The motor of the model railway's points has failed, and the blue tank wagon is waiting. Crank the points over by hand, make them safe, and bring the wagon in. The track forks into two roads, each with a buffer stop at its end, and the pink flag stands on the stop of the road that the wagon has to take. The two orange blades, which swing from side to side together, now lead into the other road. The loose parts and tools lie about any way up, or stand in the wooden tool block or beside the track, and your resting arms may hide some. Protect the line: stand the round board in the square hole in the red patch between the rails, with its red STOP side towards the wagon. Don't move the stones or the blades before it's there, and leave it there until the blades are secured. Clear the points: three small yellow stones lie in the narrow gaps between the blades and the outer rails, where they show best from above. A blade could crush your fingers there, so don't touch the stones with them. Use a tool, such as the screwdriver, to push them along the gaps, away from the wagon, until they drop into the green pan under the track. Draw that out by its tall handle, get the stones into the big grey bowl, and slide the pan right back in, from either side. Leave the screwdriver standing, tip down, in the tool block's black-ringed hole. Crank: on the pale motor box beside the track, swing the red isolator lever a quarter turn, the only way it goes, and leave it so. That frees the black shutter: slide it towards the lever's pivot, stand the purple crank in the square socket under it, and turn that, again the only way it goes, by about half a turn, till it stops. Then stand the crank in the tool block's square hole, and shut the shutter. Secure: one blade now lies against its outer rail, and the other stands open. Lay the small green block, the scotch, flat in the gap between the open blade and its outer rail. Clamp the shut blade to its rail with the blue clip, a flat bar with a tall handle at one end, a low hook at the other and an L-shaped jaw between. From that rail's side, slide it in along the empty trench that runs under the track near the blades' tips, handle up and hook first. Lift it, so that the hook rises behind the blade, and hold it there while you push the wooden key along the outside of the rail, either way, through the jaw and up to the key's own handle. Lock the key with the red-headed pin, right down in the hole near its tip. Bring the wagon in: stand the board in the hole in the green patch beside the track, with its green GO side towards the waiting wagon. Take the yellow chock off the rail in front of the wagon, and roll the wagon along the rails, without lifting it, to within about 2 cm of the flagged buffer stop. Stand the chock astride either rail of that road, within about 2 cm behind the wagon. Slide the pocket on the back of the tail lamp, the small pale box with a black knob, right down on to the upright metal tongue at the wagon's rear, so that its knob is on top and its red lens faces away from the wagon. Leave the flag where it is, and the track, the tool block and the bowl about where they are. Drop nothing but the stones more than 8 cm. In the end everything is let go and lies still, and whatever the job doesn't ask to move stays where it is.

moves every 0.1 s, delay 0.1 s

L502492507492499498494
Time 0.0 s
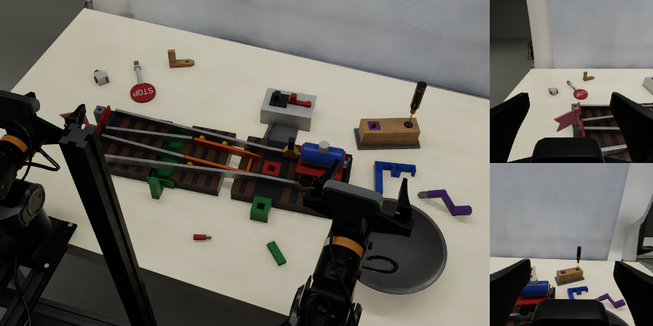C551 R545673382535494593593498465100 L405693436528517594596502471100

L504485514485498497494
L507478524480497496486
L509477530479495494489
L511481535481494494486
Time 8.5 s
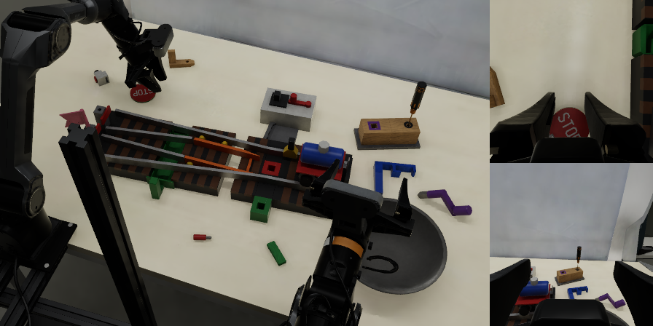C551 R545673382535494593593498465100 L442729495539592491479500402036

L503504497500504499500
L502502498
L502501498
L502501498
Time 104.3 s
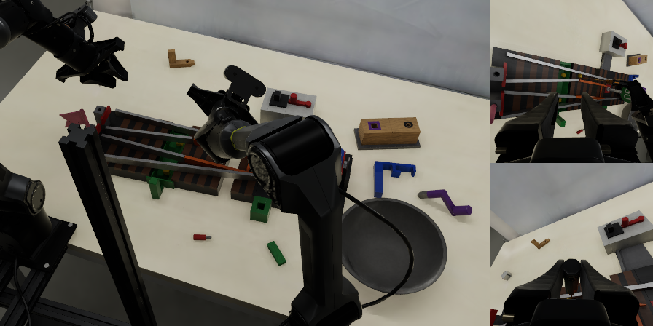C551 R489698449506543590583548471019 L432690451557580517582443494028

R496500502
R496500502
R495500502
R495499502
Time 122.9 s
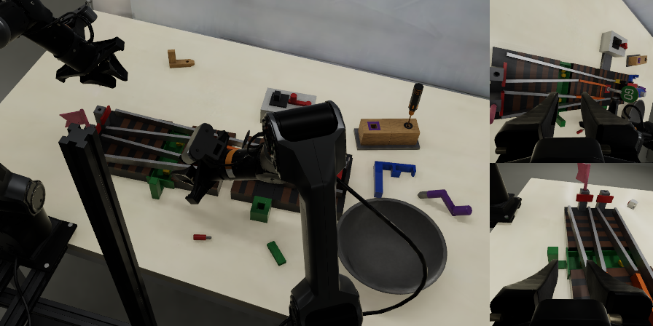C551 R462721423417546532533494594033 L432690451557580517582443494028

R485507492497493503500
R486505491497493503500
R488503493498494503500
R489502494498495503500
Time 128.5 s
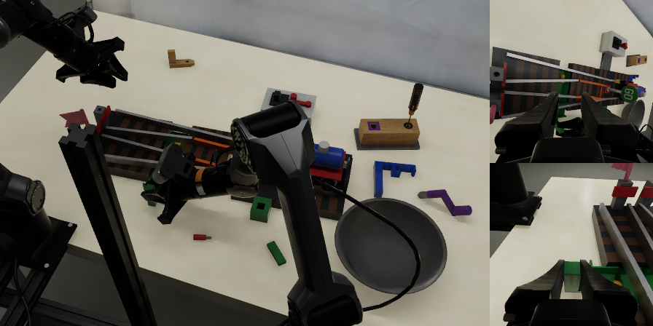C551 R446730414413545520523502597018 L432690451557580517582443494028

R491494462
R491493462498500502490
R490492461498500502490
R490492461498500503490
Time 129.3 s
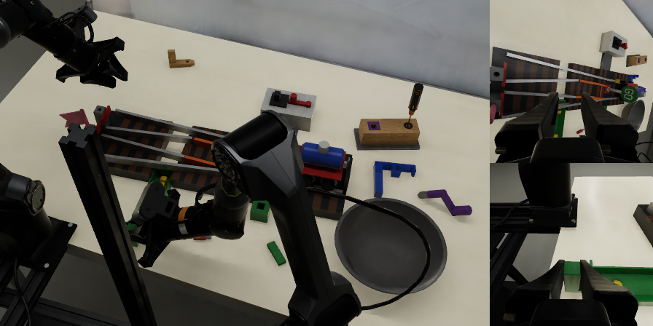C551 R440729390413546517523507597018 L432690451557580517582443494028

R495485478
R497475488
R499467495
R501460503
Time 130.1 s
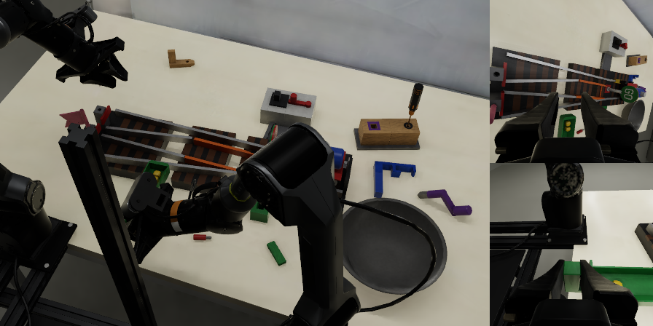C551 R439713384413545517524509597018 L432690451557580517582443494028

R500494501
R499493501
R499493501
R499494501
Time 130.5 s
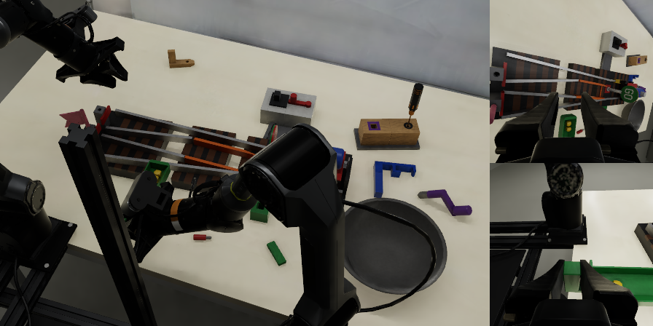C551 R439713384413545517524509597018 L432690451557580517582443494028

R499496501
R499497500
R499498500
hold
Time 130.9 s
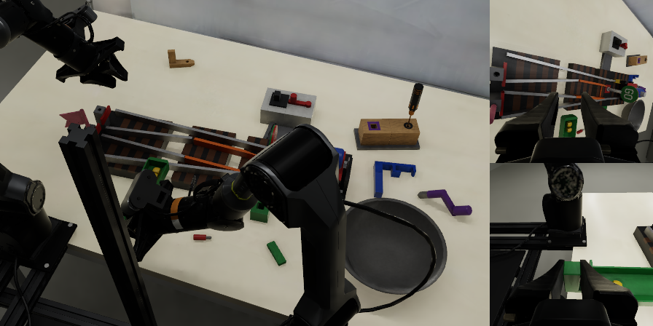C551 R439712385412545517523508597018 L432690451557580517582443494028

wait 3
R500485507502502503490
R501469514505505506490
R506458528505511508490
R512455538503516508490
R519461546498521508490
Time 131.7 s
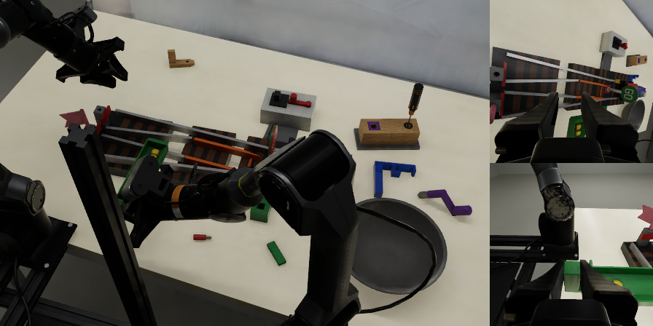C551 R440699391410536527530504595018 L432690451557580517582443494028

R523468549494523508490
R525476545491523507490
R525481541491522507490
R519487531492517506490
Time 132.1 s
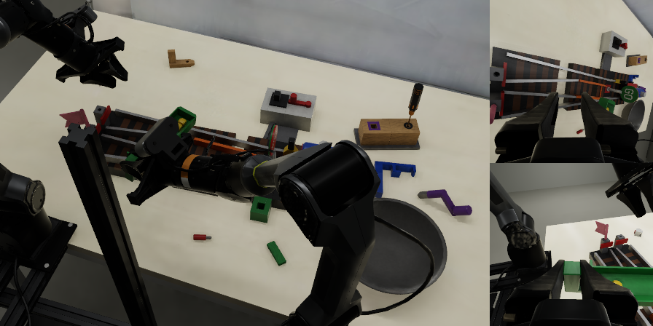C551 R447689406417530546551512585018 L432690451557580517582443494028

R520488530492516506490
R523487532491517507490
R520490526493515506490
R523489526493516506490
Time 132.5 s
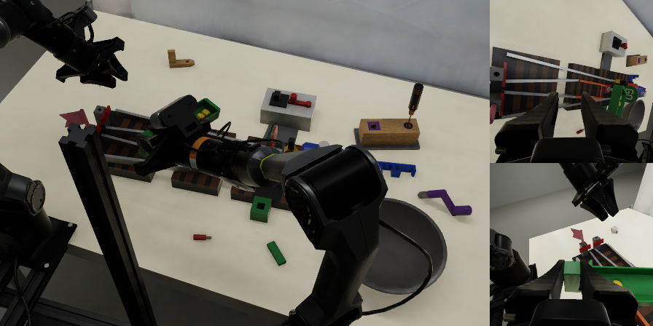C551 R453685414422528556562520576018 L432690451557580517582443494028

R526488528493517506490
R524489525493515506490
R527488525493516506490
R530488525493517506490
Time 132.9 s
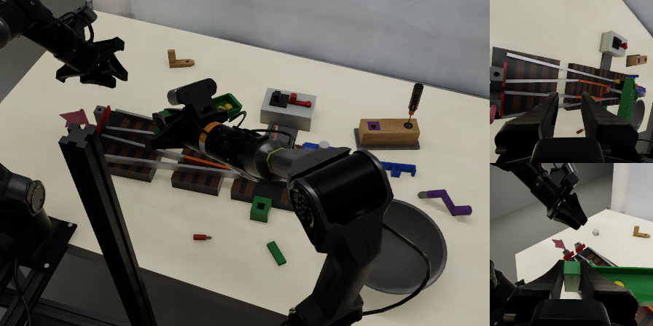C551 R460681422431527567572528563018 L432690451557580517582443494028

R528489522494516505490
R531489521494517506490
R534488521493518507490
R530490518494515506490
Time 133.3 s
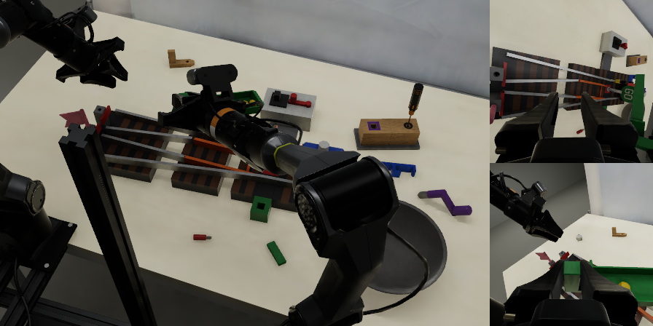C551 R469677429442527577580536548018 L432690451557580517582443494028

R532490516493516506490
R535490514493517506490
R531491512494515506490
R535492510493516506490
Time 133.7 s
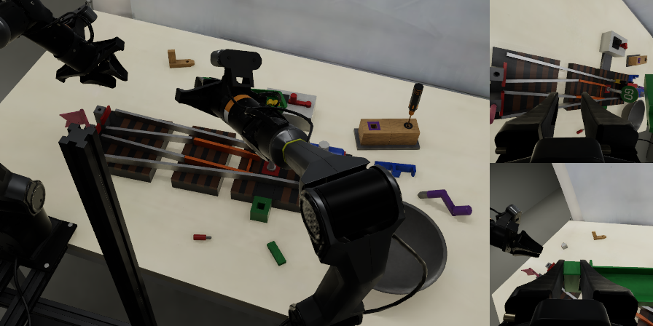C551 R481672435456529585585543529018 L432690451557580517582443494028

R538492509492517506490
R533494507493515506490
R535496505492516506490
R539498503491517507490
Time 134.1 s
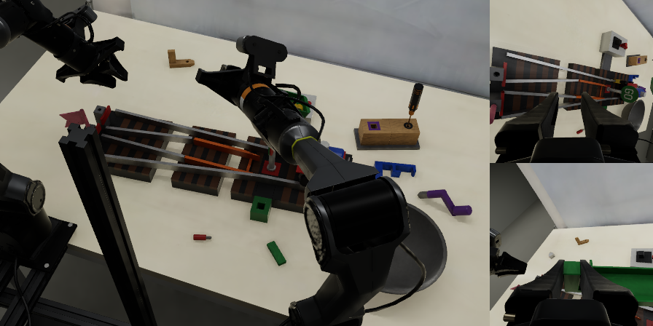C551 R491669438469532589586549512018 L432690451557580517582443494028

R533499502492514506490
R534502500491515506490
R538503500490516507490
R532504499491514506490
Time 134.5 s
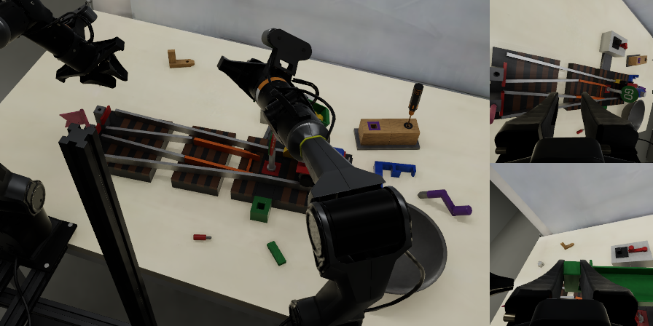C551 R503668438483538591583555493018 L432690451557580517582443494028

R534507498491514506490
R537509498490515506490
R530508498492512505490
R531511498491513506490
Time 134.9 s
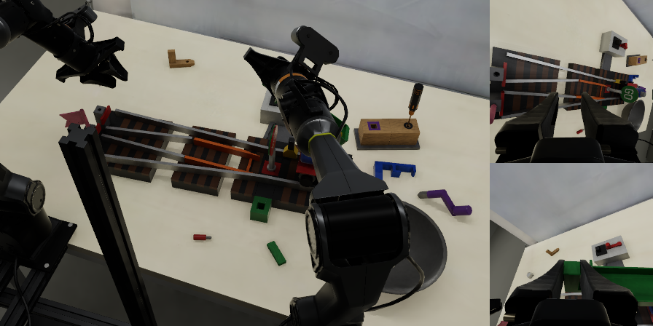C551 R515670438495545589577559474018 L432690451557580517582443494028

R535514497490515507490
R530512498491513506490
R531516497491514508490
R534519497490515509490
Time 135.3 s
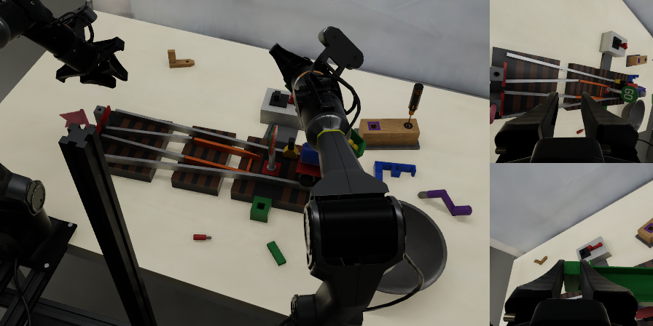C551 R525671437505551586569561460018 L432690451557580517582443494028

R528519497491513508490
R530520496490514508490
R533521495490516509490
R528519496491513508490
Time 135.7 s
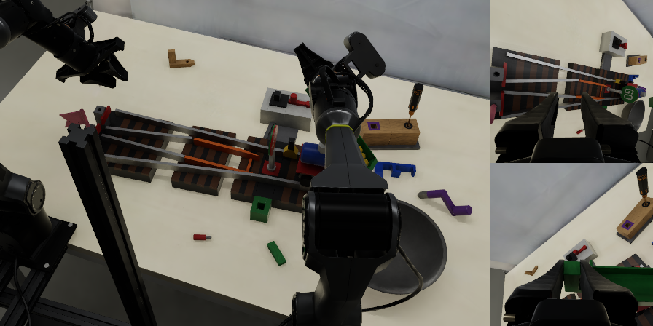C551 R534674436513557581558562447018 L432690451557580517582443494028

R527519494492513509490
R526519494492513509490
R525519494492513508490
R516516495493509506490
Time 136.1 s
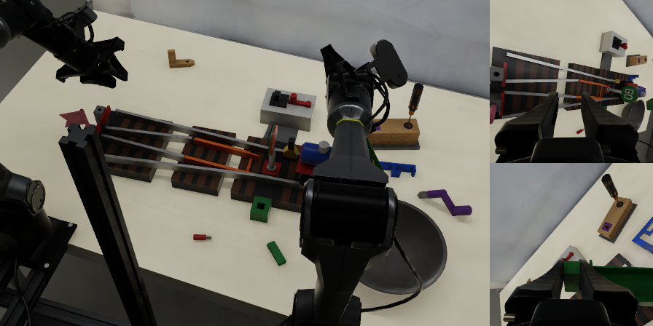C551 R544678434520563575544562436018 L432690451557580517582443494028

R513515495494508506490
R513514495494507505490
R513514495495507505490
R510514495495506505490
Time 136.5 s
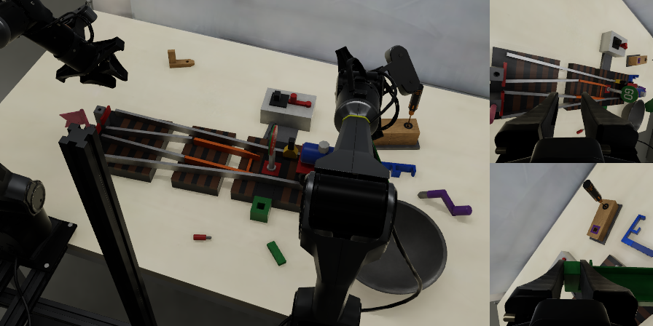C551 R549680433524567571536561430018 L432690451557580517582443494028

R508513496495506505490
R507513496495506505490
R507512496495505505490
R507512496495505504490
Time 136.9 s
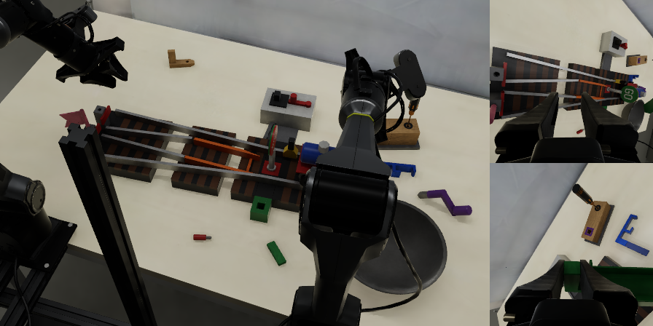C551 R553682432526569567530561426018 L432690451557580517582443494028

R505511496496504504490
R502510497496503503490
R501509498497502503490
R500509498497501503490
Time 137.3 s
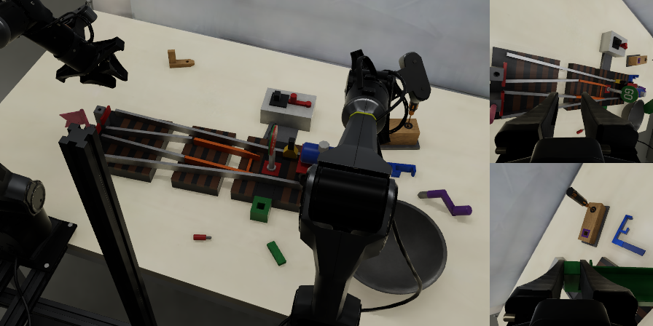C551 R554682432526570566527560425018 L432690451557580517582443494028

R500509498497501502490
R499509498497501502490
R499508498497501502490
R499505499
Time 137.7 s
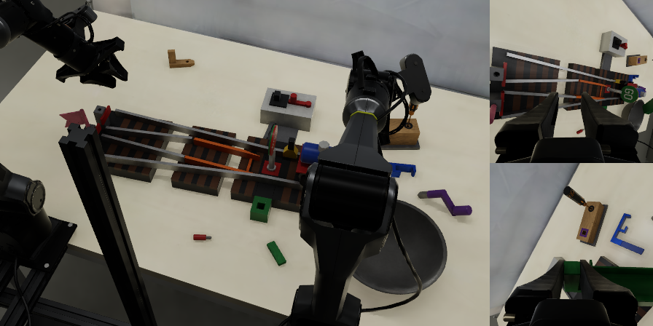C551 R554684431526571565526560424018 L432690451557580517582443494028

R499503499
hold
hold
hold
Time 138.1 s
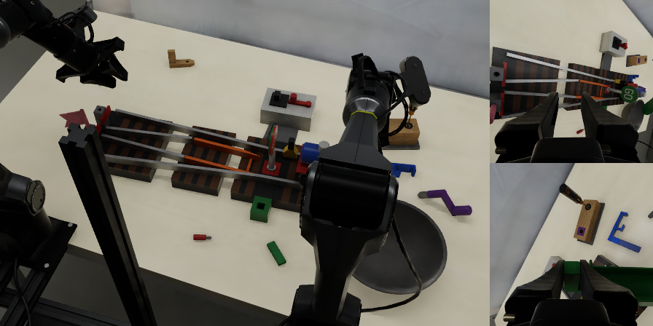C551 R554685431526573564525559423018 L432690451557580517582443494028

R513506495498506503490
R526512490495513506490
R523511491495512506490
R526512488495514506490
R530514485494515507490
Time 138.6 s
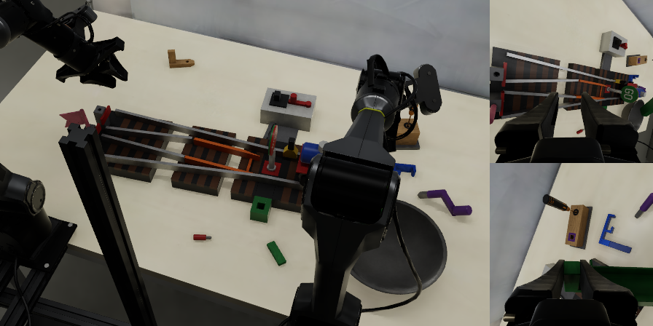C551 R560688429528577557513556418018 L432690451557580517582443494028

R526511488496513506490
R527513485495514506490
R529515482494516507490
R523512485495513506490
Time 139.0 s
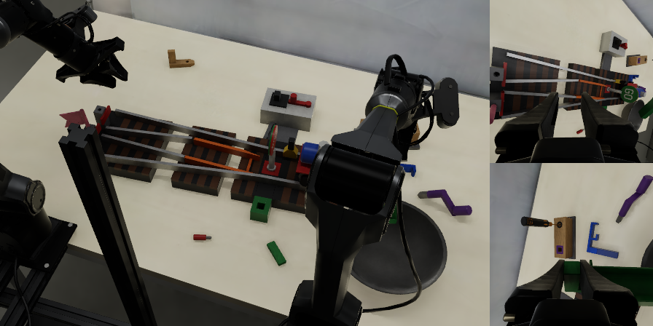C551 R570692424532582547493552415018 L432690451557580517582443494028

R523514481494514507490
R524517478493516508490
R524521472492519511490
R522524469491520512490
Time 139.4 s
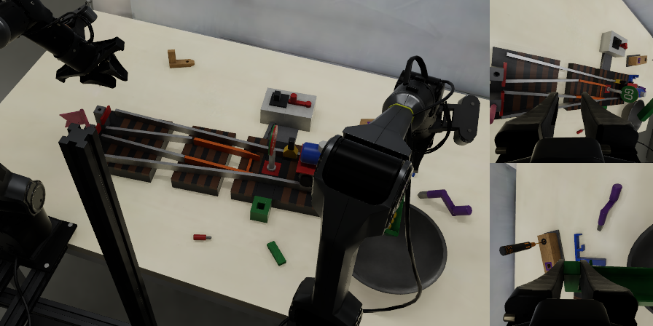C551 R577696419532587537477545414018 L432690451557580517582443494028

R513528467490518512490
R506531466490516512490
R501526472492512510490
R502520472498511511490
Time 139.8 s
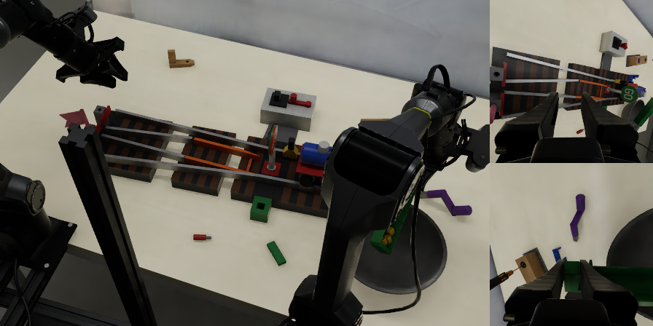C551 R582704409528593523456534417018 L432690451557580517582443494028

R505514472505512512490
R507511470509514513490
R508508471512514513490
R508505474514514511490
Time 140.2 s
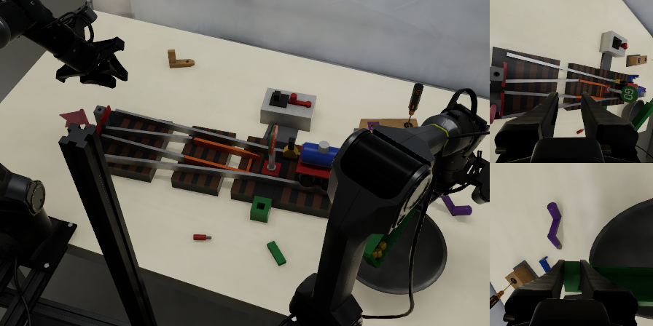C551 R584709399516596525436529428018 L432690451557580517582443494028

R508505475514514511490
R506505476515514510490
R505504477515514509490
R504504478516514508490
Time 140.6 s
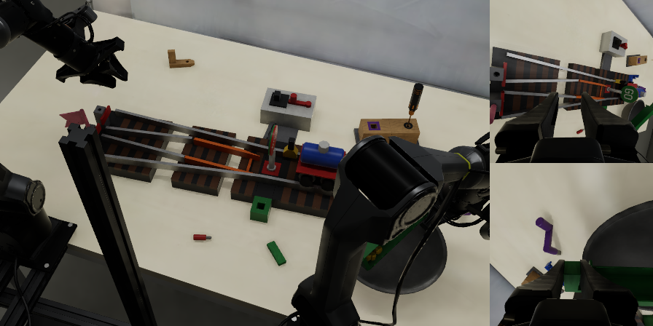C551 R587711392510593536423530443018 L432690451557580517582443494028

R503504479516514508490
R502504480516514508490
R500503481517514508490
R498503482517514507490
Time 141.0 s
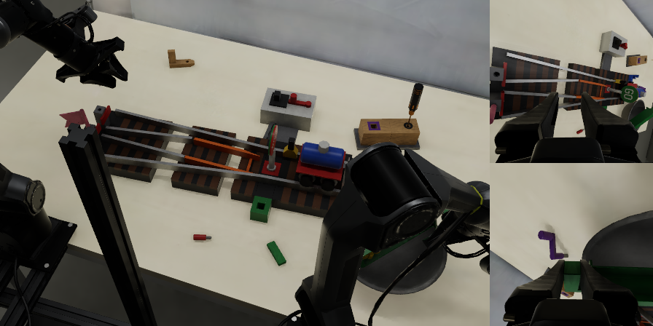C551 R590712384511586550413532464018 L432690451557580517582443494028

R495504484518513507490
R494504485518513507490
R494504485519513507490
R493504487519513506490
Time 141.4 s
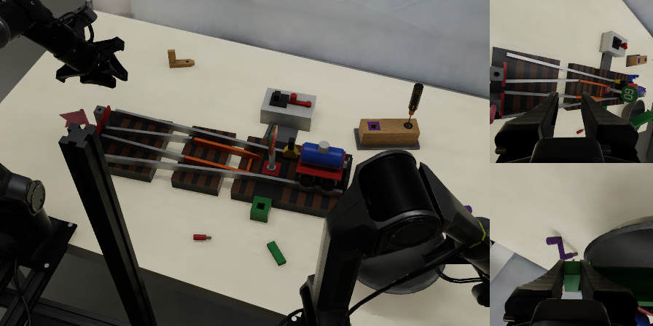C551 R591713378516576563406532485018 L432690451557580517582443494028

R492504489520514504490
R492502495515509503490
R492501496514508502490
R492500496513508502490
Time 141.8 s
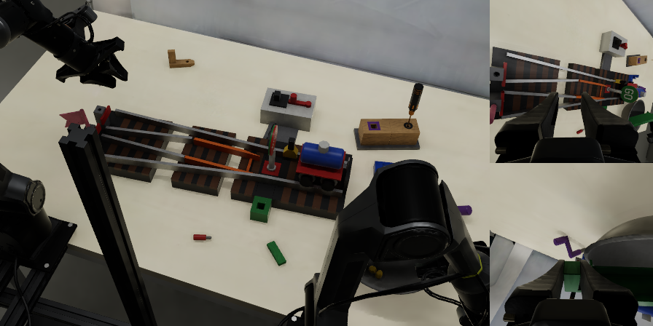C551 R590715373524564572405530505018 L432690451557580517582443494028

R491501495514508502490
R492501496514508502490
R492500497513508501490
R492499497513508501490
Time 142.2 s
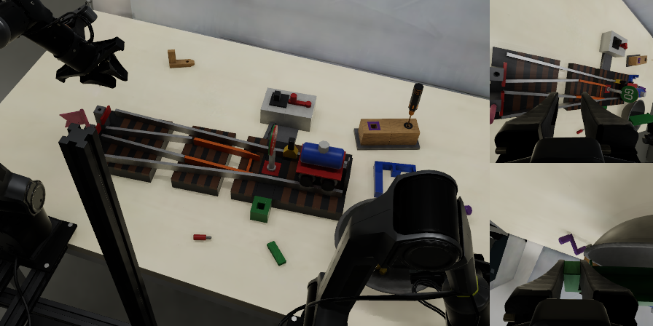C551 R589716371531557576406528517018 L432690451557580517582443494028

R492498498512507501490
R494497500509504501490
R495496503507502501490
R495496504505501501490
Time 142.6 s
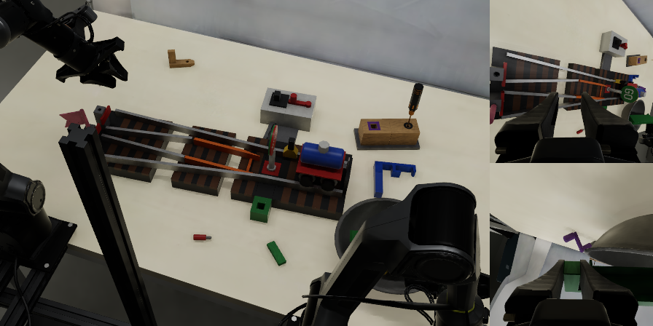C551 R588717369536551578407527525018 L432690451557580517582443494028

R494496504505500502490
R494497504504500502490
R494497504504500502490
R494498504503500502490
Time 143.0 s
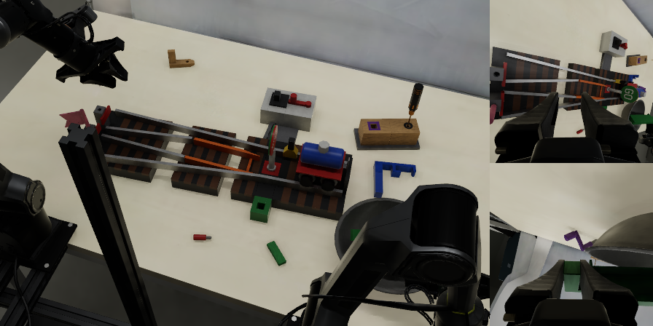C551 R588716369536549579407527526018 L432690451557580517582443494028

R497498502
hold
hold
hold
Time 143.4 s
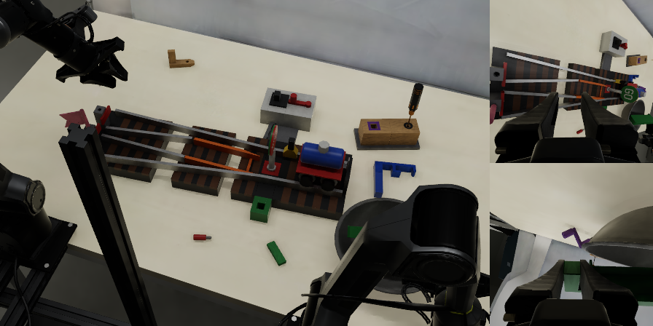C551 R587716370536548580407525526018 L432690451557580517582443494028

hold
R506487499498499492490
R512473497495499484490
R516463497492498478490
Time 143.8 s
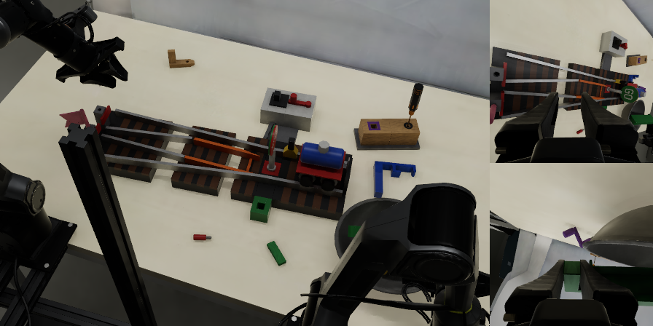C551 R588713370538547579408530526018 L432690451557580517582443494028

R517460498490496476490
R515460501489495476490
R513462503488494476490
R510463506486493477490
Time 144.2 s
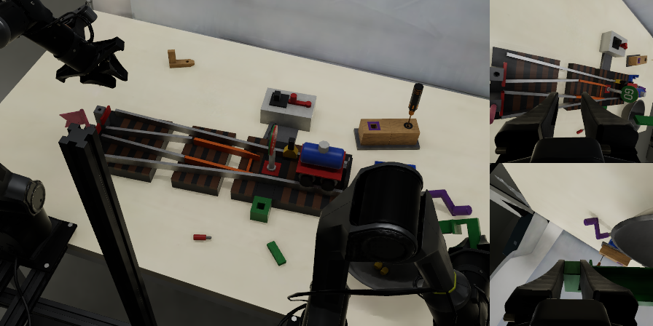C551 R592701369546543577417552520018 L432690451557580517582443494028

R508463509485493478490
R503463514485492478490
R499463519486492479490
R487463528487490480490
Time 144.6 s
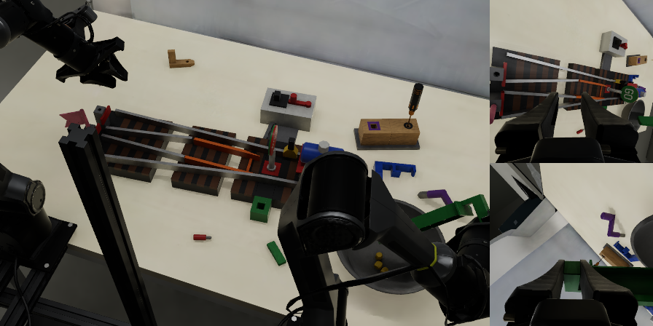C551 R593688375549542576433574503018 L432690451557580517582443494028

R478463535489489480490
R473470533491490483490
R472476527493492485490
R473480523494493487490
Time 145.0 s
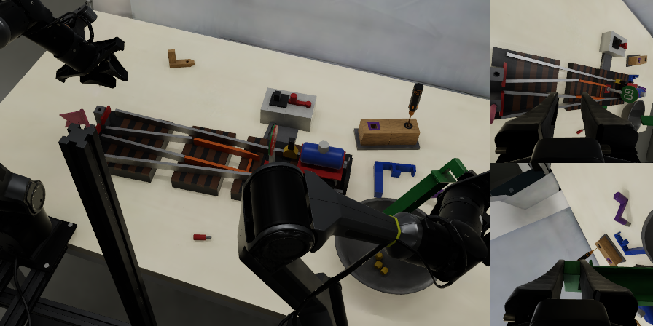C551 R583678387544541580447584486018 L432690451557580517582443494028

R483486514495496490490
R481488511496496490490
R476488511495495487490
R470486514495493485490
